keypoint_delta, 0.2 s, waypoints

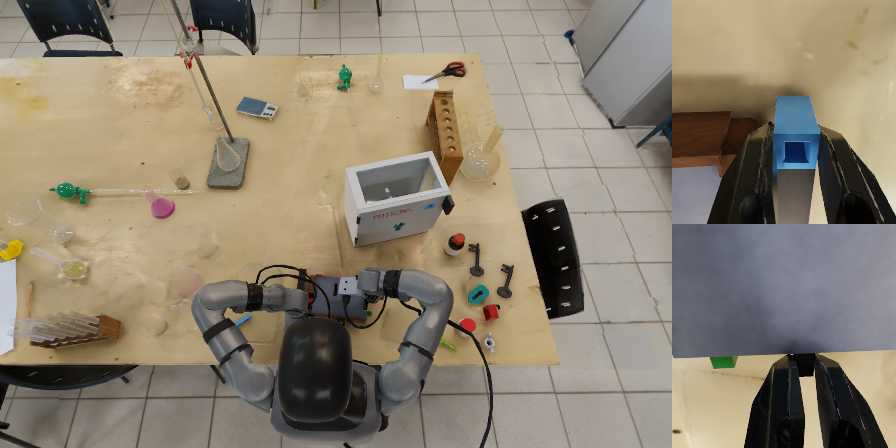R 95 986 254, 9 100 1, 16 -3 99, 10. L -119 991 209, -8 100 4, -99 -9 8, 21. Camera 1024, -1 90 44, 100 1 0

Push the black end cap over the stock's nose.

R495501499495499511491500491 L514502490533506488511498487
